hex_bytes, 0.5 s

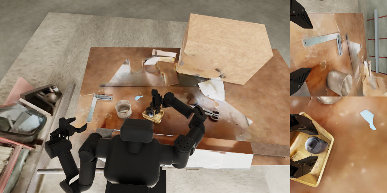R 89 1257 565, -16 99 0, 99 16 6, 67. L -469 1153 446, 35 60 72, 91 -2 -42, 108. Camera 1297, 2 86 51, 100 -2 0

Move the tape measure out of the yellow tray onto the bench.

80181C8B6800800800617800800800800800800000
